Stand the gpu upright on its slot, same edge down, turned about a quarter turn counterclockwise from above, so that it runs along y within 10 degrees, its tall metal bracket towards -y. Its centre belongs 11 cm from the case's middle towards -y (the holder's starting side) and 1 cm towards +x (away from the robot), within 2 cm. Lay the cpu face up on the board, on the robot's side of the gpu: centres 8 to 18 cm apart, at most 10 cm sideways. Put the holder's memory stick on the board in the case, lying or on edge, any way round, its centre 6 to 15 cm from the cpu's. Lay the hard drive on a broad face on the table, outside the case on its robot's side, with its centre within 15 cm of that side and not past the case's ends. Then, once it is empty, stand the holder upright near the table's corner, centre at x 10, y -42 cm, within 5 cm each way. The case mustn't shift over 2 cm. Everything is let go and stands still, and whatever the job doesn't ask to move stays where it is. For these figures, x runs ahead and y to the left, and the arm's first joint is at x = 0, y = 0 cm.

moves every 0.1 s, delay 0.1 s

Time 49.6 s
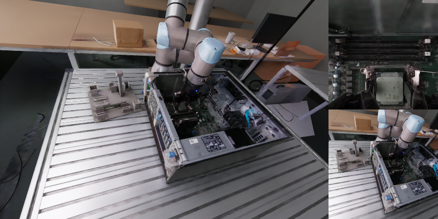C548 R544615363496599512596500529052

hold
hold
hold
R501483499
R501467497
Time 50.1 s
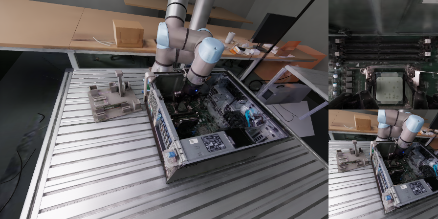C548 R544614363496599512596500529053

R501443492500500500495
R501434489500500500495
R495426489500498500495
R488427491500496499500
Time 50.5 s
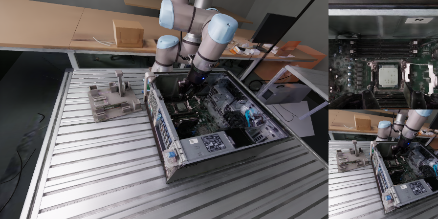C548 R544595361496599512596500529048

R467441493500484498500
R452455492499473498500
R441478494499464498500
R442489494498463498500
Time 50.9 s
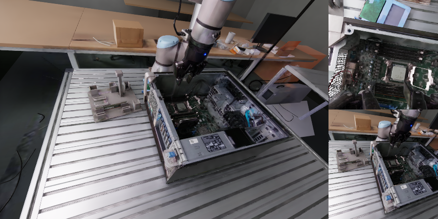C548 R532575358496599510587498550048

R442499496499462497494
R443500496499462497494
R443500496499462497493
R443500496499462497500
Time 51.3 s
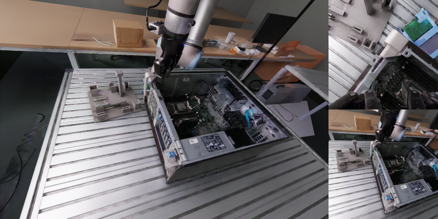C548 R511574356495600507554497584042

R443500496499462497500
R443501495499462497500
R442501495499463497500
R442502495499462497500
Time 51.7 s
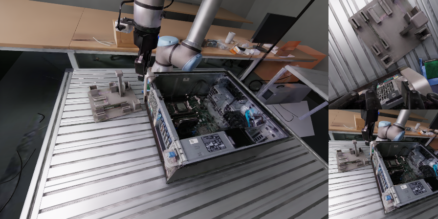C548 R490574355497600503509497600040

R441513495499463498495
R441524494498463498495
R451545494499472498495
R463557495500480498500
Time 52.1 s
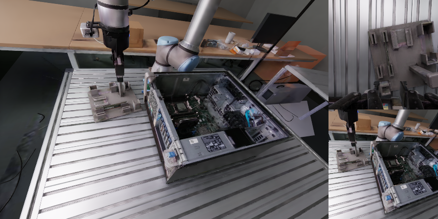C548 R469580353499600500464499593035

R480558497500491499500
R488548498500496499500
R497527499
R499512500
